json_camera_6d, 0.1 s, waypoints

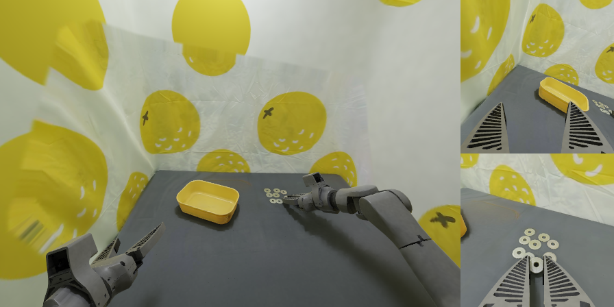R 250 198 813, -37 20 91, 89 -21 41, 25. L -239 215 491, -1 -12 99, 94 -33 -3, 119. Base. Camera 584, 0 -88 -47
{"right": {"position": [0.250, 0.198, 0.813], "rotation": [-0.274, -0.956, 0.104, 0.889, -0.211, 0.407], "gripper": 0.025}, "left": {"position": [-0.239, 0.215, 0.491], "rotation": [-0.333, -0.936, -0.112, 0.943, -0.332, -0.030], "gripper": 0.119}, "base": [0.000, 0.000, 0.000]}

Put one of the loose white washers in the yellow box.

{"right": {"position": [0.196, 0.147, 0.782], "rotation": [-0.257, -0.966, 0.015, 0.871, -0.225, 0.436], "gripper": 0.019}, "left": {"position": [-0.239, 0.215, 0.491], "rotation": [-0.333, -0.936, -0.112, 0.943, -0.332, -0.030], "gripper": 0.119}, "base": [0.000, 0.000, 0.001]}
